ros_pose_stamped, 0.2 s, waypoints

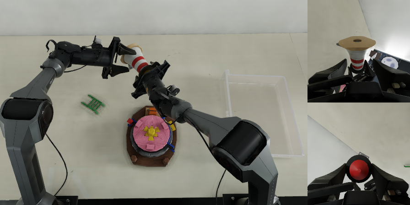R 456 13 126, 80 24 -55, -52 72 -45, 66. L 492 76 145, 20 -86 -47, 36 -38 85, 70. Camera 9 -10 834, 42 -1 -91, -1 -100 0
right_pose: {position: {x: 0.4564, y: 0.0131, z: 0.1257}, orientation: {x: -0.368, y: 0.799, z: -0.066, w: 0.472}}
right_gripper: {position: 0.0659}
left_pose: {position: {x: 0.4923, y: 0.0756, z: 0.1446}, orientation: {x: 0.832, y: 0.213, z: -0.008, w: 0.513}}
left_gripper: {position: 0.0698}

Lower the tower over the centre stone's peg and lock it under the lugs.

right_gripper: {position: 0.0540}
left_pose: {position: {x: 0.4648, y: 0.0838, z: 0.1671}, orientation: {x: 0.851, y: 0.150, z: 0.037, w: 0.502}}
left_gripper: {position: 0.0702}
